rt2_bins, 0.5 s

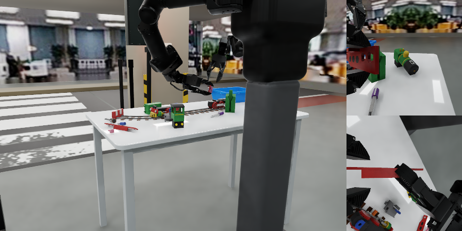R 445 -55 214, -39 59 -71, 67 71 22, 46. L 370 18 166, 5 -95 -32, -2 32 -95, 34. Camera -729 828 344, 86 -46 -23, -47 -88 0

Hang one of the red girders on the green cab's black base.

0 120 140 112 128 127 127 158 128 128 128 128 128 128 255
